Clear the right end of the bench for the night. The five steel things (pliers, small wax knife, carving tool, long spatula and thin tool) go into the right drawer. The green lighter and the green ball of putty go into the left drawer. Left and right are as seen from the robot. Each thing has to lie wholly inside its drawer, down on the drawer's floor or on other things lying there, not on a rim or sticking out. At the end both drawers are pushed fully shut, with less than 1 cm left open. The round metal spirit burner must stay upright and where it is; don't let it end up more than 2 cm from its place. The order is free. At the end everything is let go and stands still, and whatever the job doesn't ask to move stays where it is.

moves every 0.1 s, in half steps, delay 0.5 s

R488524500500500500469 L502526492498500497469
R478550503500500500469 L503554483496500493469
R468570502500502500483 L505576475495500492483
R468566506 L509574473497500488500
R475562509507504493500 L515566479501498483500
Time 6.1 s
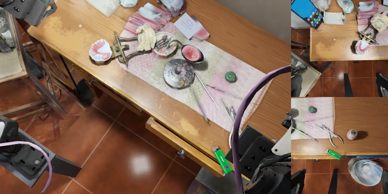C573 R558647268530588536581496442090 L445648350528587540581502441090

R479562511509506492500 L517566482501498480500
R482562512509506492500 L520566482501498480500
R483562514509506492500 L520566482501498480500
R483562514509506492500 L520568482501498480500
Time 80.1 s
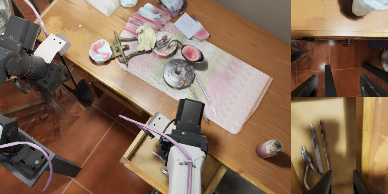C573 R525715285506599516566484573023 L443710332536591521580481444051

R543494548495528515500
R546494551495528515500
R544496550497528514500
R544496550497528514500
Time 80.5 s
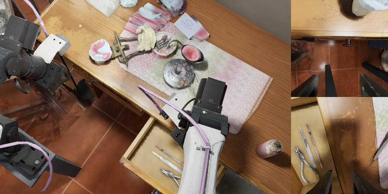C573 R533708294501599515576489564023 L443710332536591521580481444051

R543506548497528514500
R543512548498530516500
R529538529495528515500
R515556509494524513500
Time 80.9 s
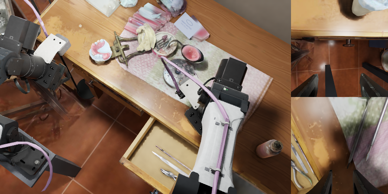C573 R540706304499599516582492556023 L443710332536591521580481444051

R503564498496520512500
R502550496497516509500
R504548495497512507500
R506546494498510504500
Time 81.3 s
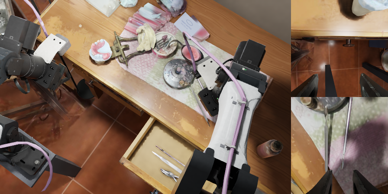C573 R547706313496598518589495546024 L443710332536591521580481444051

R505548492498508504500
R503548491496508505500
R505544492496508505500
R505542492496508505500
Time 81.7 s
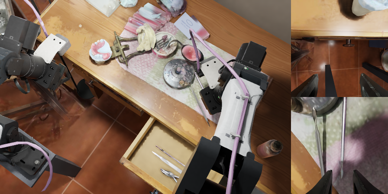C573 R547711313494598518590498543024 L444710332536591521580481444051

R503542491496508505500
R502542489493508504500
R501538487493508504500
R501532487493508504500
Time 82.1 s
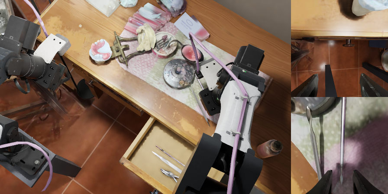C573 R547715314494598519591497542024 L444710332536591521580481444051

R503526486495508503500
R503526486495508503500
R503526486493508504500
R501524487493508504500
